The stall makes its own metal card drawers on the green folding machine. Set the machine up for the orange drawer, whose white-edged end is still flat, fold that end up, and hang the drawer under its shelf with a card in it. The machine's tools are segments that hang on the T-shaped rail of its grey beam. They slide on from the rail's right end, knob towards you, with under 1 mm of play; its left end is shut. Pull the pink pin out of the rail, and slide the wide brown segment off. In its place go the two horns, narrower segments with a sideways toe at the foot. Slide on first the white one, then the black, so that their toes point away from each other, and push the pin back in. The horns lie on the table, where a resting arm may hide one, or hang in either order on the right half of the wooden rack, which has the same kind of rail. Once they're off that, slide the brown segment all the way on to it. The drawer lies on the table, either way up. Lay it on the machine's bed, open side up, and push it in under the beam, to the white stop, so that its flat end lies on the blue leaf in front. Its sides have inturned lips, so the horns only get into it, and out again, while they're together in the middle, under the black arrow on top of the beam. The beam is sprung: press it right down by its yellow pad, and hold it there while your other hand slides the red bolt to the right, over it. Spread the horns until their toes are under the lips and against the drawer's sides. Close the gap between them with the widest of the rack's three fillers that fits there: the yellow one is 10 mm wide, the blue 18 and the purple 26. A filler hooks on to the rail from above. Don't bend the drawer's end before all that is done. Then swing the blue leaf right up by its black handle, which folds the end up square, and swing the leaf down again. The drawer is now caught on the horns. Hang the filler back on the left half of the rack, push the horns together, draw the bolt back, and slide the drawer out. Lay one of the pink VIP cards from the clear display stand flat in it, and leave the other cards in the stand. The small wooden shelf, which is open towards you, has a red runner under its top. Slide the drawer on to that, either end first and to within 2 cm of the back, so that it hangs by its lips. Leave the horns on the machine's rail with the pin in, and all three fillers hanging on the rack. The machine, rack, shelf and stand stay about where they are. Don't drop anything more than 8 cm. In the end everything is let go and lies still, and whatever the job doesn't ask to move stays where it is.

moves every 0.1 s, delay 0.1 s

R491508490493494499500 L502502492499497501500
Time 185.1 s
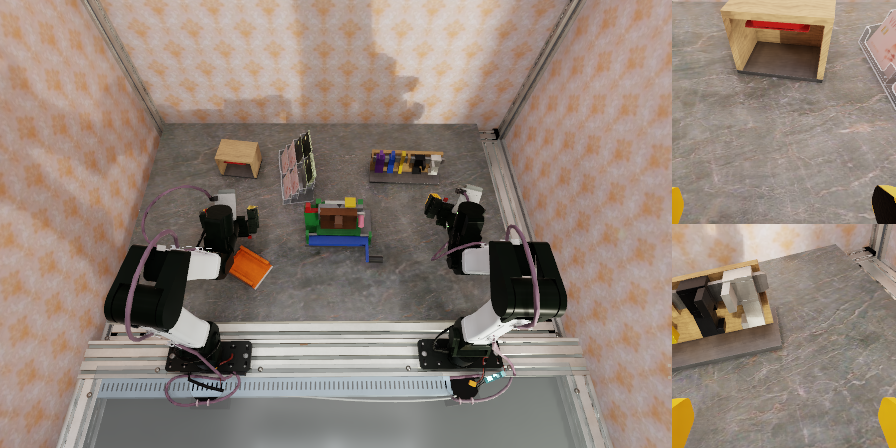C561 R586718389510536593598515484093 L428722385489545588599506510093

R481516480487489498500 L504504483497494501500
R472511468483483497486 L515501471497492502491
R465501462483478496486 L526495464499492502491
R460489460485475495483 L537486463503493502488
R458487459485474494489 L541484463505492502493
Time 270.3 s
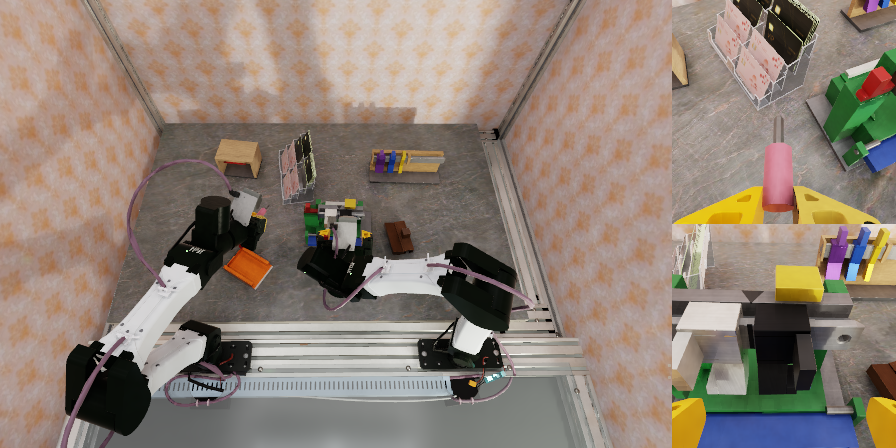C561 R512710360509540591600494493081 L452699365534558574591501458014

R481486503503497507500
R479486502503497507500
R479485502503497507500
R479485502503497508500
R479484502503496508500
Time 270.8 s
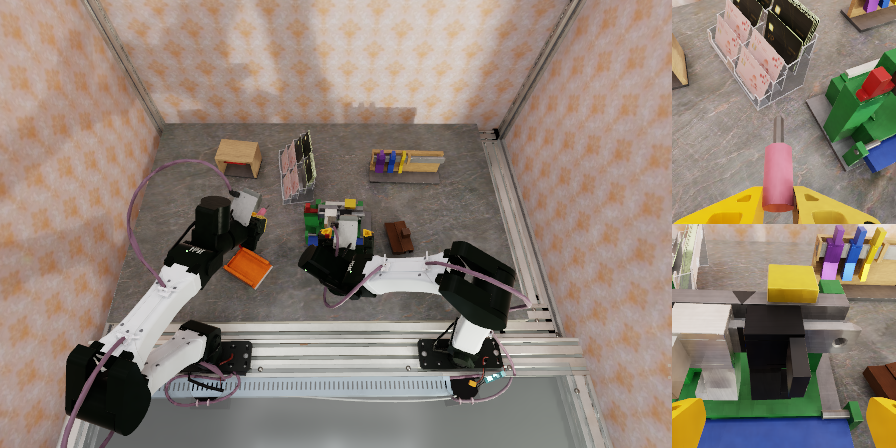C561 R512711361509540591600493493081 L452699365534558574591501458014

R481485501503497507500
R485489500502497506500
R488491501502498506500
R490493501502498505500
R492495500501499504500
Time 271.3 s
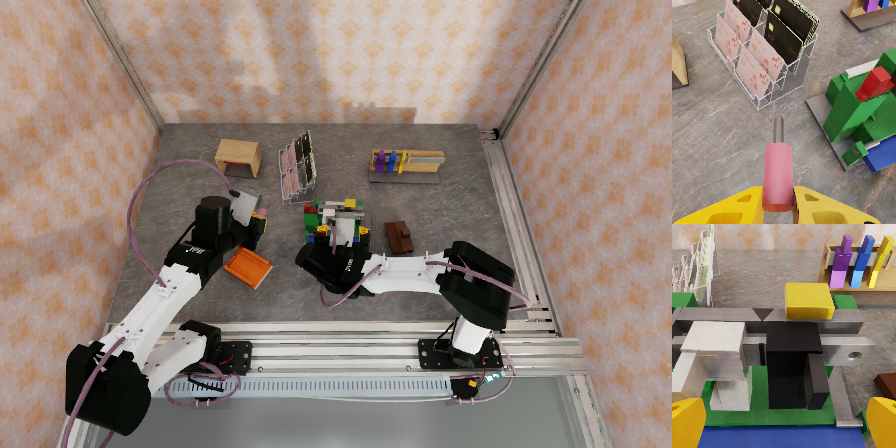C561 R509708361506538592600497495081 L452699365534558574591501458014

R495496500501499503500
R497498500
hold
hold
R503502499
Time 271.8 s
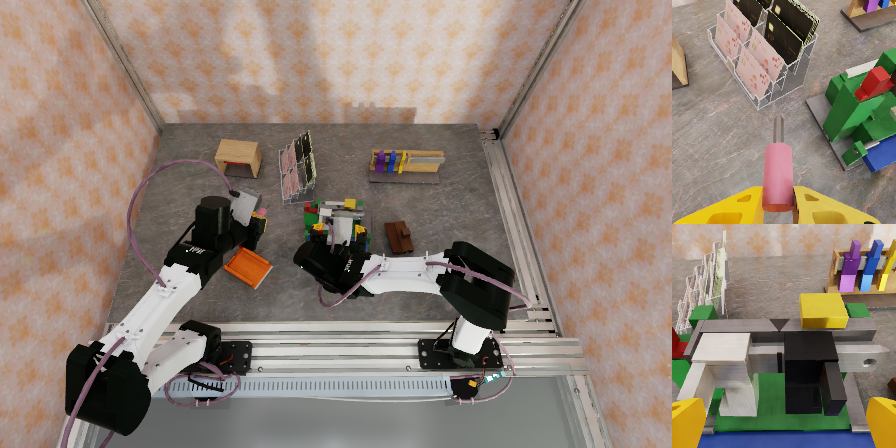C561 R507707362504537593600501495081 L452699365534558574591501458014

R503502499
R503502499
R503502499
R503502499
R503502499
R503502499
R499503502499500499511
R497504504499499500511
R494504505499498501506
R493506506
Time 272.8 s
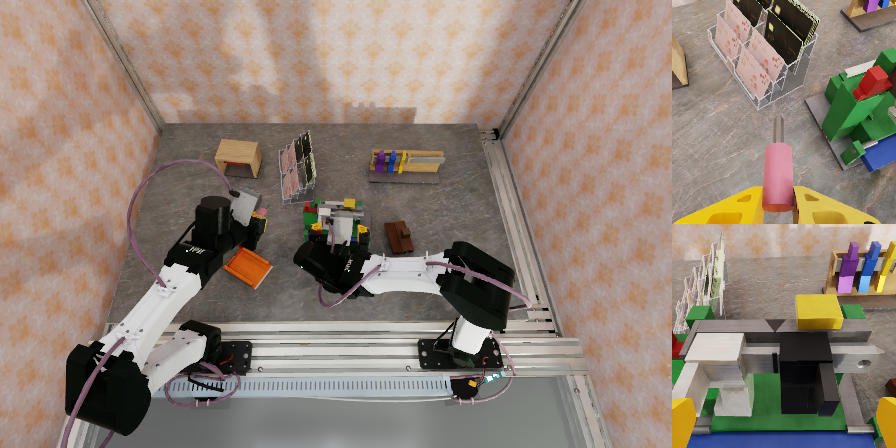C561 R507706362505537593600500495091 L452699365534558574591501458014

R493507509
R493507509
R495509510499499501500
R497511511
R498511510
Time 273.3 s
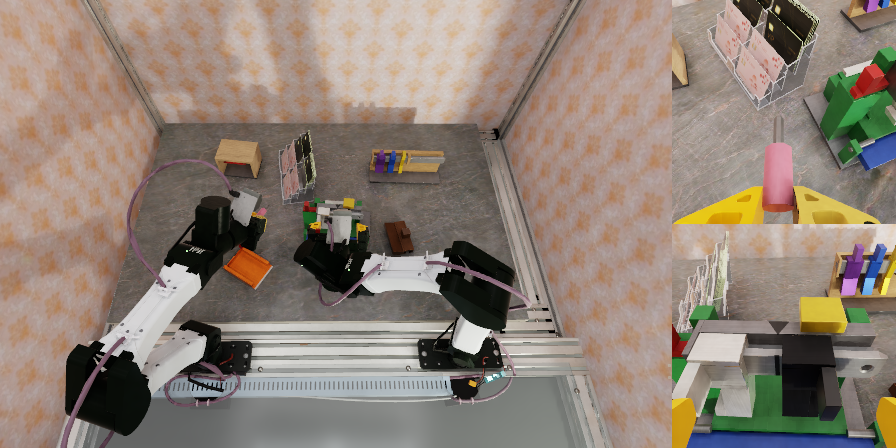C561 R506706363503537593600499497091 L452699365534558574591501458014

R498511509
R499511508
R499511507498500500495
R499511507498500500495
R500510506499500500494
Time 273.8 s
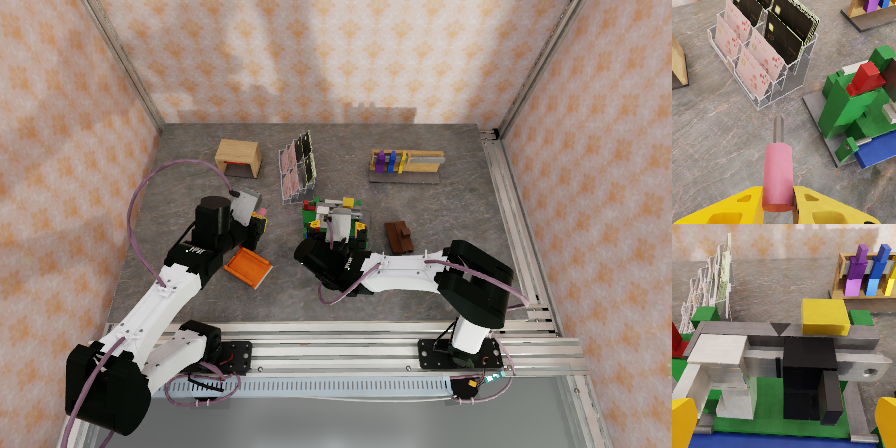C561 R506707364503537593600500497087 L452699365534558574591501458014

R500508504499500500494
R500507503499500499494
R501505501499500499494
R501504500499500499494
R501502499499500499494
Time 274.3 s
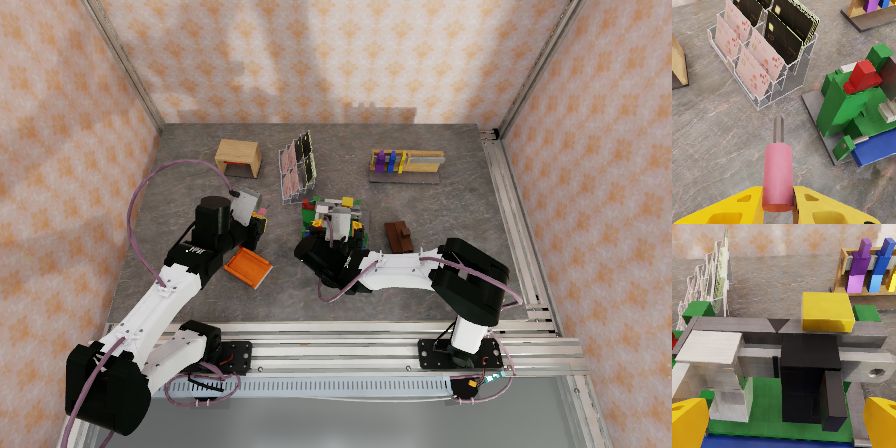C561 R506709366503538593600501497076 L452699365534558574591501458014

R501500498500500499494
R502497498501500499494
R502496498501500499494
R502496498501501499494
R502496498501501500494
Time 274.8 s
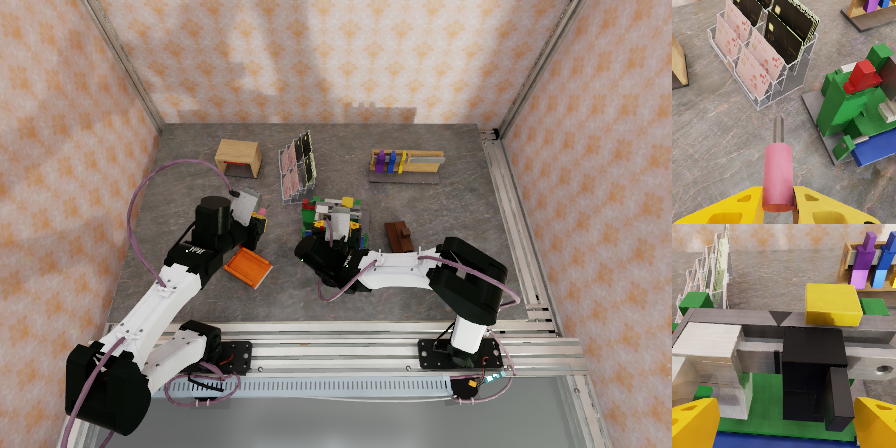C561 R506710366502539592600500497065 L452699365534558574591501458014

R502496498501501500494
R502496498
R503497499
R503497499
R503497500
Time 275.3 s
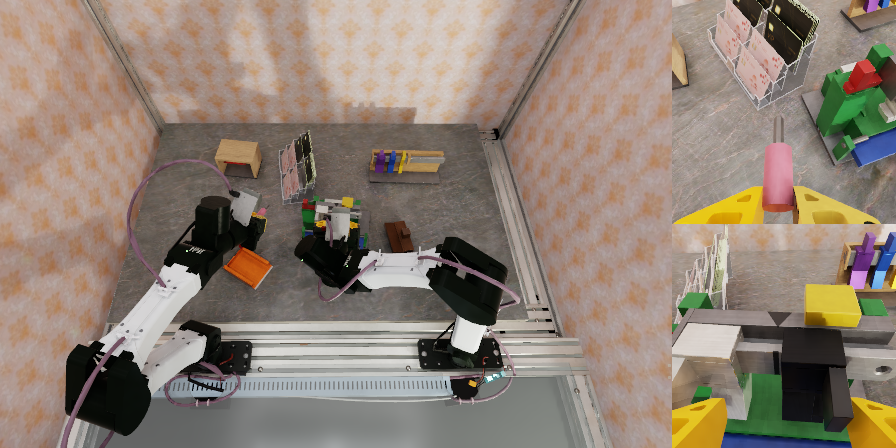C561 R506710366503538592600500497059 L452699365534558574591501458014

R502497499
R502498499
R501498499
R500498500
R500498500
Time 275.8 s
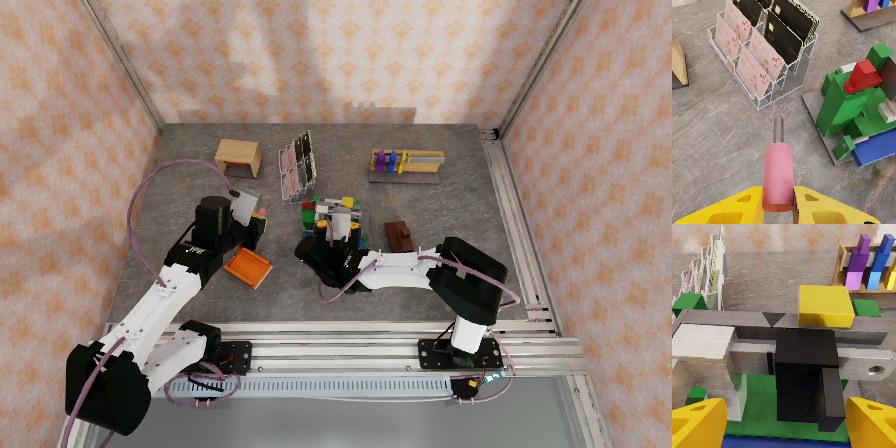C561 R506710366504538592600499496059 L452699365534558574591501458014

R499497500
R500498500
hold
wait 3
R504500493500503497500
R509500486501507494500
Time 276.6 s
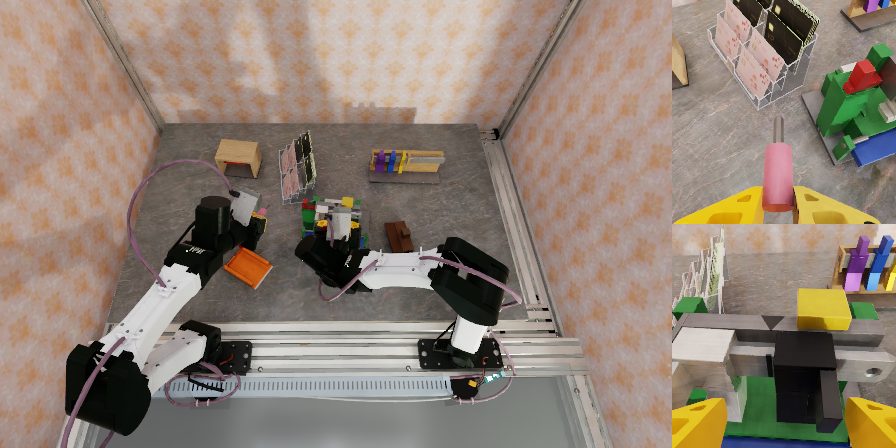C561 R507709365505538592600499495059 L452699365534558574591501458014

R505497482501507495510
R498493483502507497510
R490494488502505499524
R487498492501503499519
R488506495500502497509
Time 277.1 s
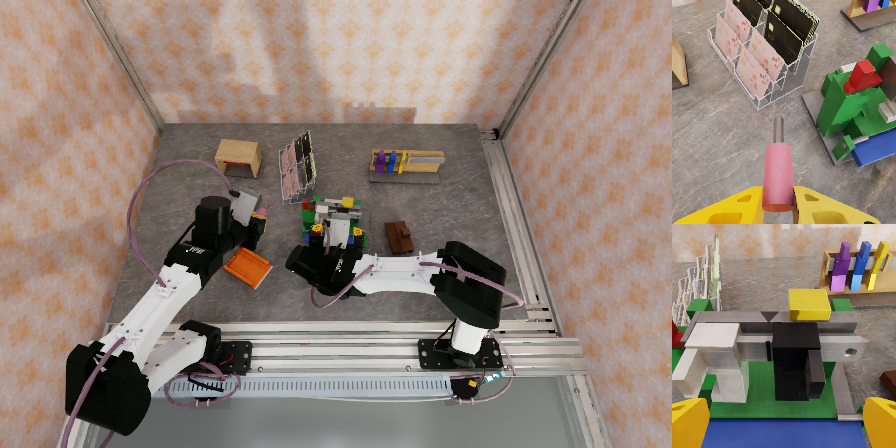C561 R505704359509536593599501490087 L452699365534558574591501458014

R490510500500501497506
R491510504500500497506
R490508506500500498500
R490508506
R491510508
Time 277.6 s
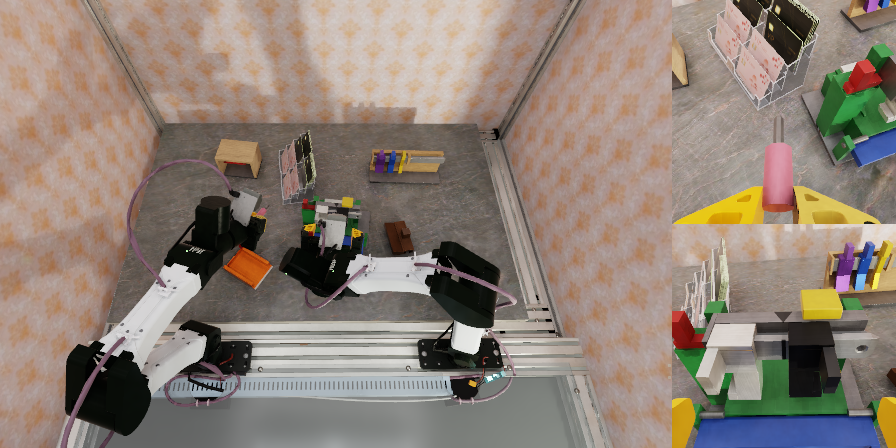C561 R503705359509536593599502489092 L452699365534558574591501458014

R493513508499499498500
R493514509498499498500
R494515509498499498500
R495515507498499498500
R494515505497498498500
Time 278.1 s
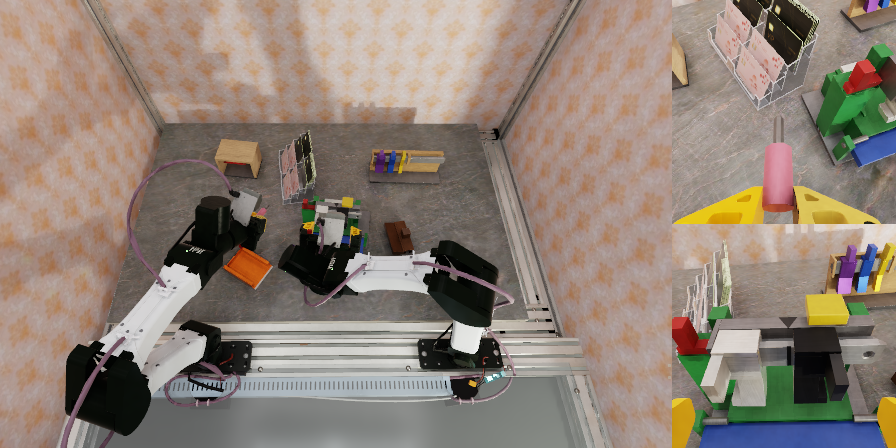C561 R503704361509535593599502489092 L452699365534558574591501458014

R494516504497498498500
R494516504497498498500
R495516504497499498500
R496514503498499498500
R497509502
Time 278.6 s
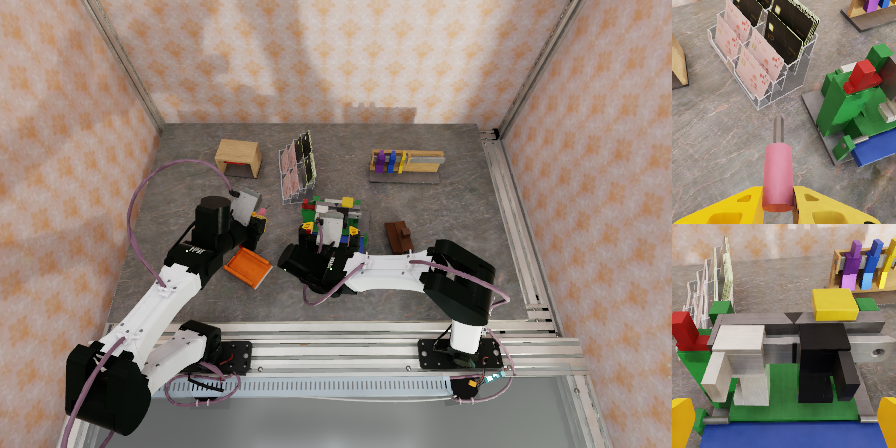C561 R502708361509537593600500490092 L452699365534558574591501458014

R497502501
hold
hold
hold
R500500504
R500499507500502500500
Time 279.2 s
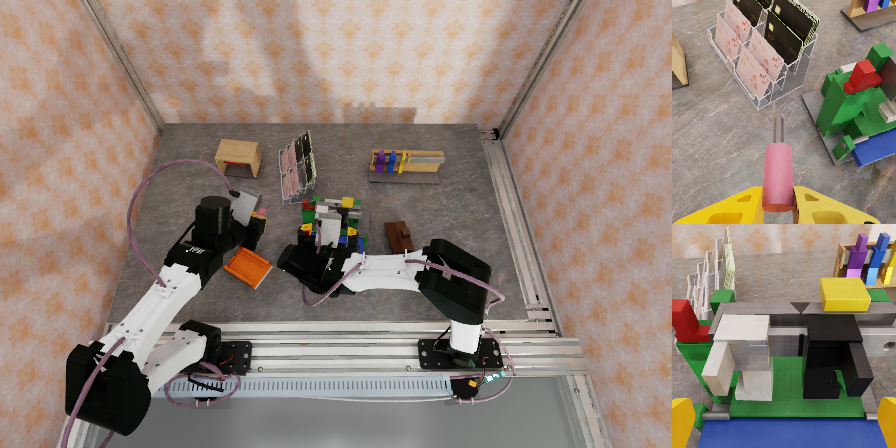C561 R501708362509537592600500491092 L452699365534558574591501458014

R500499507
R499498507500502501500
R499497507500502501500
R499496507
R500497507501502501500
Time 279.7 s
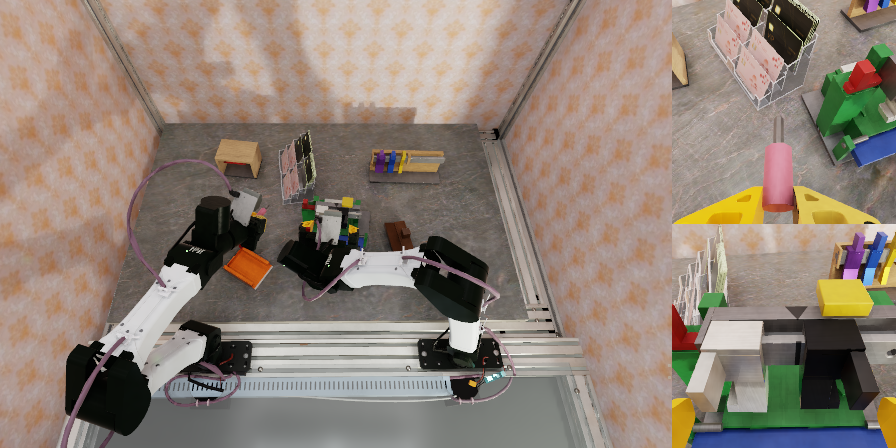C561 R502709365511537592599500488092 L452699365534558574591501458014

R500499507500502500500
R499499506
R498497505
R498495502
R497495501
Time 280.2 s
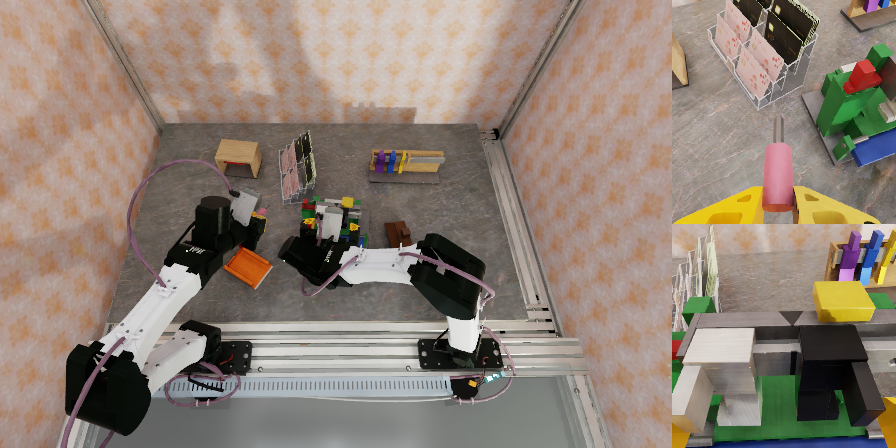C561 R503710366513538592599499486092 L452699365534558574591501458014

R497495501
R497495501
R497496501
R499498500
hold
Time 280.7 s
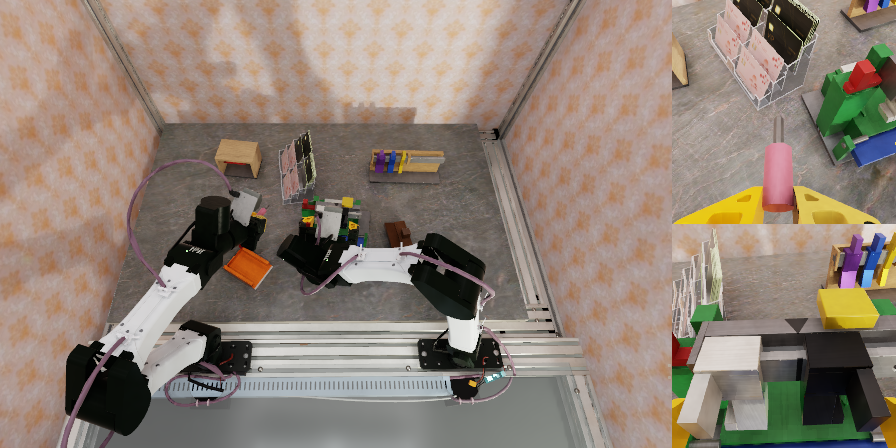C561 R502709367513537592599500486092 L452699365534558574591501458014

hold
hold
R502500500500501500495
R502500500500501500495
R504500500500501499494
R506500499500501499494
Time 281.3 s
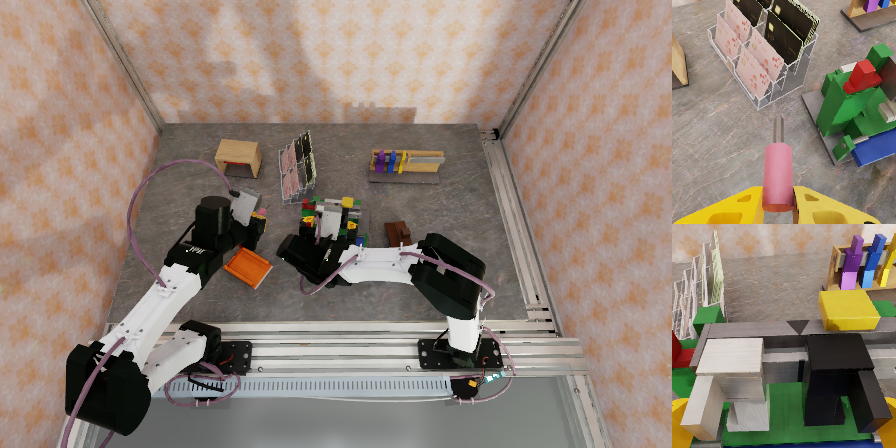C561 R502709367513537592599500486087 L452699365534558574591501458014

R507500499500501499494
R508500499500501499494
R508500499500501499494
R508500499500501499494
R507500499500501500494
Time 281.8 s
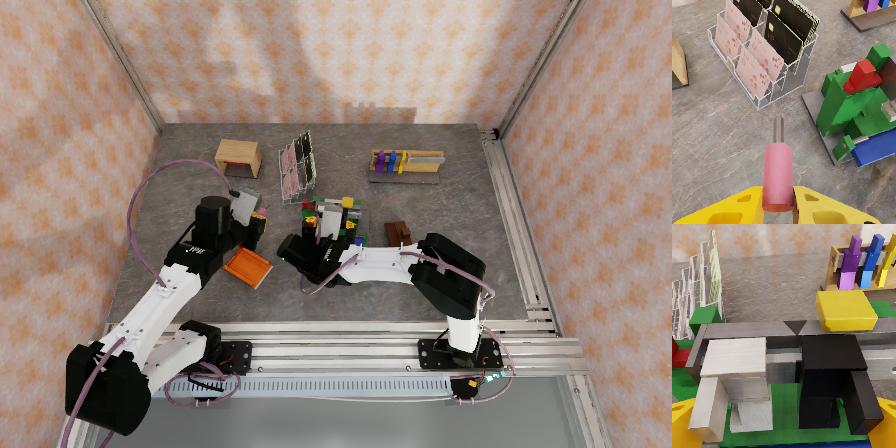C561 R502709367513537592599500486076 L452699365534558574591501458014

R507500499500501500494
R506500498500501500494
R504498499500501500494
R503496499501501501494
R502496500
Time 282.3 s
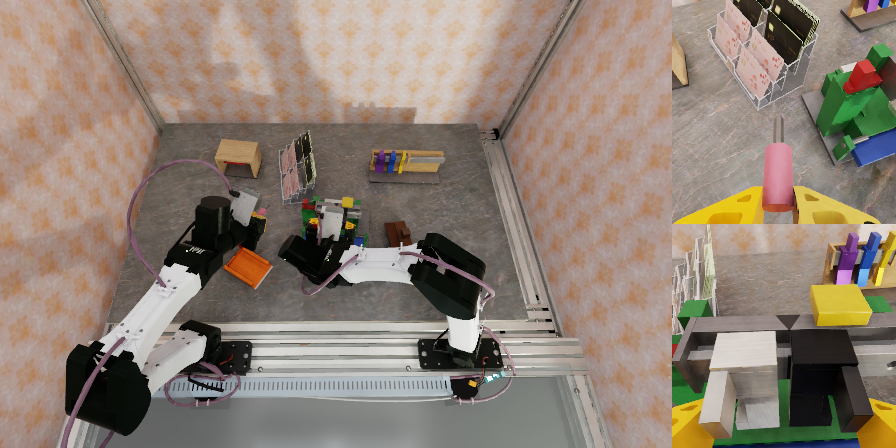C561 R503710367514538592599498485065 L452699365534558574591501458014

R501496500
R501495500
R501496500
R501497500
hold
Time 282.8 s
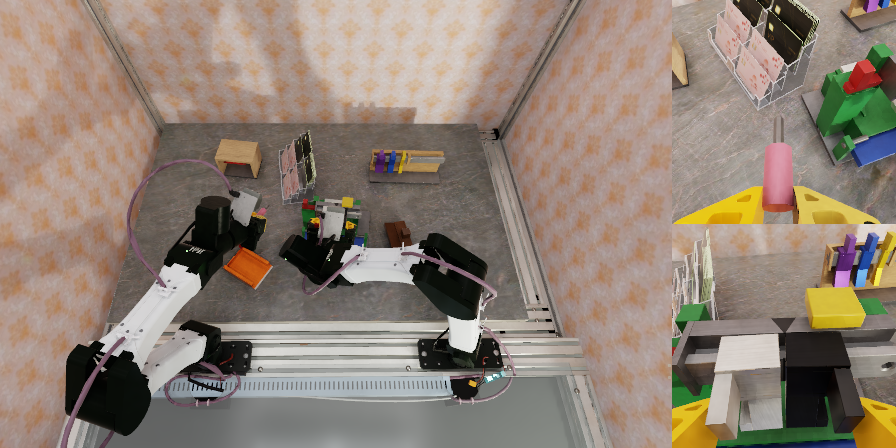C561 R504709366514537592599500485064 L452699365534558574591501458014

hold
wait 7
R500499500500500500495
R501499500500500500495
R501499500500500500494
R501499500500500500495
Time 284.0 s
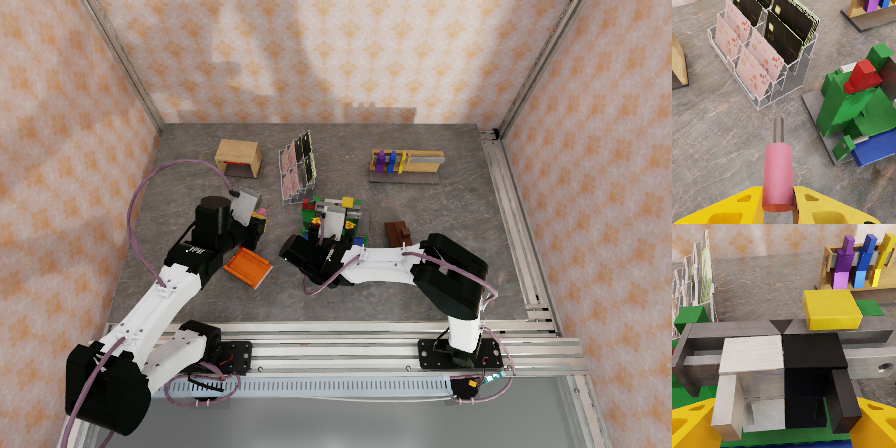C561 R504709366514537592599499485060 L452699365534558574591501458014

hold
hold
R500499500500500500507
R500500500500500500517
R501499500500500500517
R500499500500500500510
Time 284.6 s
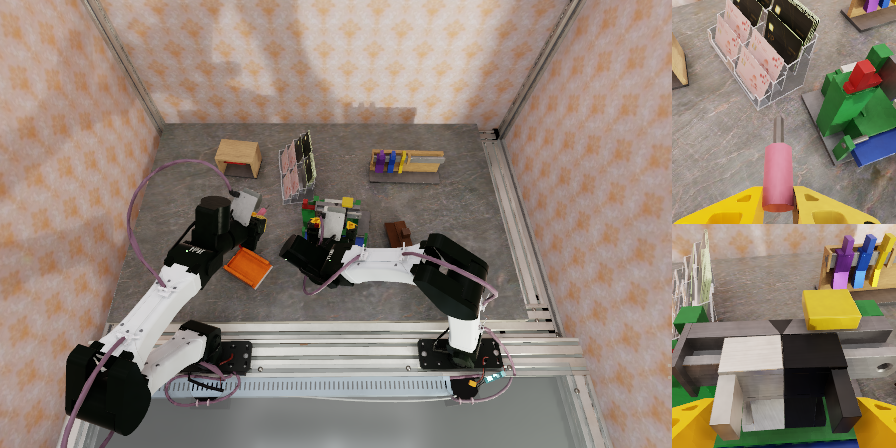C561 R504709366515537592599499485076 L452699365534558574591501458014

hold
hold
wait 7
R498500493499498500506
R497500485499496499506
R501497476499496497506
